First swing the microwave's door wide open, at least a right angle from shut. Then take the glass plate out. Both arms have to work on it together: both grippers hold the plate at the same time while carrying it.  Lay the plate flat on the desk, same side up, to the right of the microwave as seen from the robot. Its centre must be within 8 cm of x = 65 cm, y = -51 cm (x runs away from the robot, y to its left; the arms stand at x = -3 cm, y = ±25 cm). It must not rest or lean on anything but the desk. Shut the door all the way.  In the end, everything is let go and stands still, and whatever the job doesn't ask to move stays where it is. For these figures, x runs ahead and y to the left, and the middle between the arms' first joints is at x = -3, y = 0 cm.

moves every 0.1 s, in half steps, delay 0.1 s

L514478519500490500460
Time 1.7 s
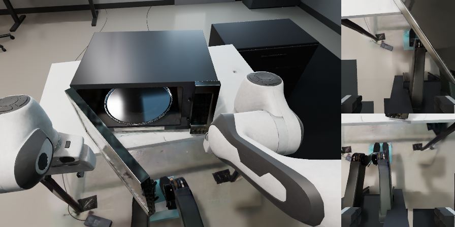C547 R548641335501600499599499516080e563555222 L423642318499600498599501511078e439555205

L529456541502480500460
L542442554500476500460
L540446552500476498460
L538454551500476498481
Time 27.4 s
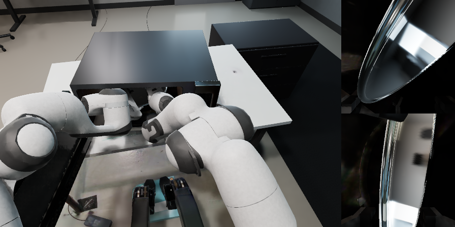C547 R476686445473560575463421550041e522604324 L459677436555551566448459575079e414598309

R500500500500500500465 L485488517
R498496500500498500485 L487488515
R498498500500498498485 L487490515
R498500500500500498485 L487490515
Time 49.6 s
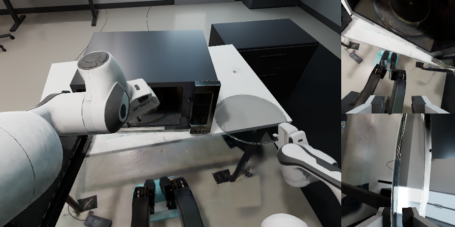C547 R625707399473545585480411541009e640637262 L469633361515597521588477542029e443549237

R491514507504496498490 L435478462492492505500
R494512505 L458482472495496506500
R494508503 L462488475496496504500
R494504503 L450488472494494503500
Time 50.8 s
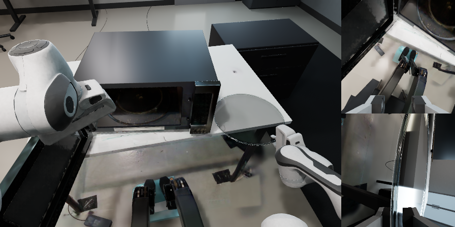C547 R625713401472543586479410538010e639645262 L439623343506599509582490556029e447551220

R492504503 L429482468494492503500
R492504503 L454486480496496504500
R494502501 L459492486496498504500
R494500501 L447494487496496504500
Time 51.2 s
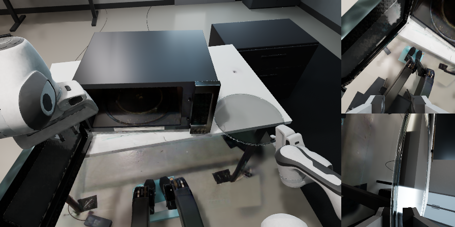C547 R625713402472543586479410538010e638645262 L428620338503600505580495560029e448551218

R494500501 L425490481496494504500
R492500501 L453492488
R492500501 L458496494498500502500
R494500501 L444498495496500502500
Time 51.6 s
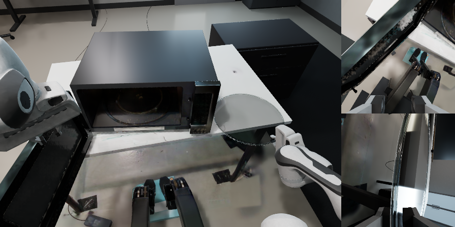C547 R625713402471543586479410538010e638645262 L416619335501600503578497562029e448551219

R496500500 L422500493496498502500
L450500498
L458502502
L443504505
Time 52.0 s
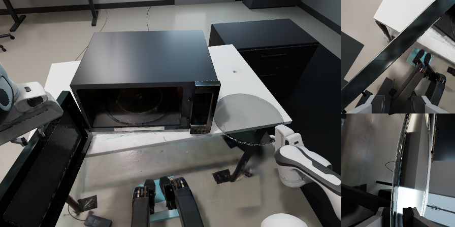C547 R624713402471543586478410538010e638646263 L405619334500600501578499563029e446550222

L419506507498500500500
L445506507
L455504510
L445506507
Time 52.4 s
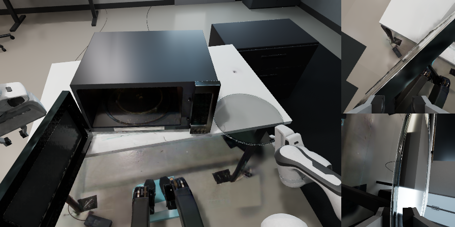C547 R624713402471543586478410537010e638646262 L393620335501600500578499563029e442549227

L423512509
L449510508
L463516509
L461522507
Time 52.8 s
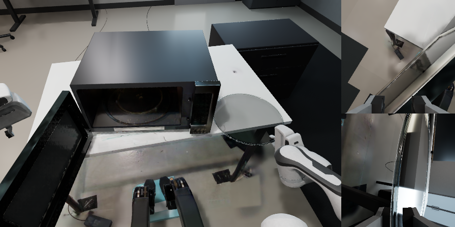C547 R624713402471543586478410537010e638646262 L381622336501600500577499563029e438548233

L461524505
L482530504
L504528502
L502536500
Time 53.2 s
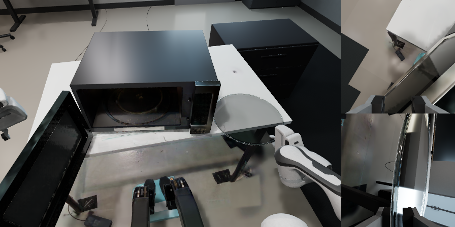C547 R624713402471542586478410537010e638646262 L376626337501600500578499563029e436548236

L500532500
Re502490504 L500522502
Re502490504 L502516500
L502516502
